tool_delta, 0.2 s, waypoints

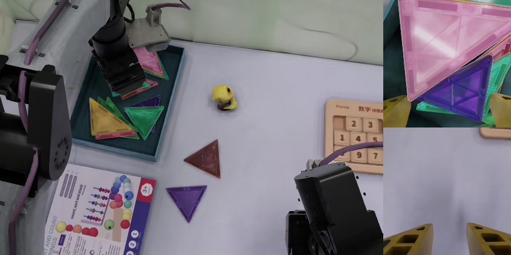R 172 690 109, 1 94 34, 100 0 -2, 30. L -134 788 415, 0 100 0, 47 0 -88, 71. Camera 817, 0 94 35, 100 0 0

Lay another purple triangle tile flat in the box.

R500500500500500500501 L500501502500500500499
